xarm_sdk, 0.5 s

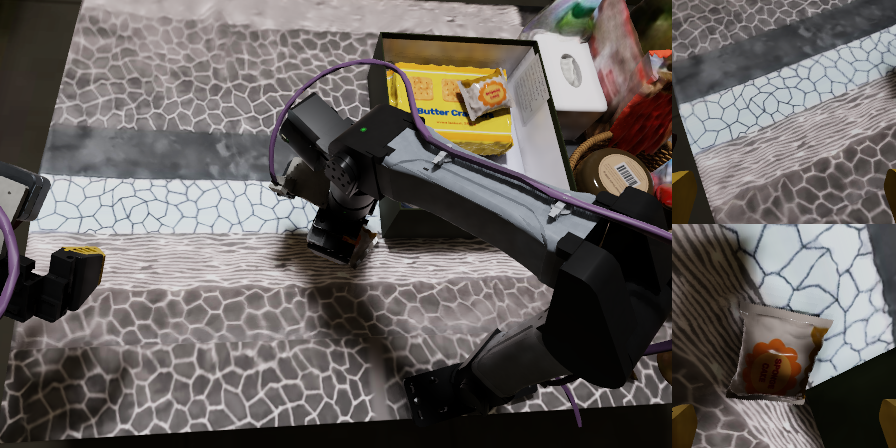R 273 -176 96, 11 -9 -99, 80 -59 14, 89. L 263 172 233, 57 -40 -72, -57 -82 1, 93. Camera 37 -17 730, 33 -21 -92, -25 -96 13
right.set_servo_cartesian([273.0, -176.3, 95.6, 171.9, 0.3, 53.5])
right.set_gripper_position(812)
left.set_servo_cartesian([263.3, 172.3, 233.1, 179.4, -44.0, -34.6])
left.set_gripper_position(847)

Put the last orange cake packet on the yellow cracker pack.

right.set_servo_cartesian([270.6, -172.4, 82.7, 173.7, 0.4, 57.1])
right.set_gripper_position(810)
left.set_servo_cartesian([263.2, 172.1, 233.0, 179.4, -43.9, -34.5])
left.set_gripper_position(850)
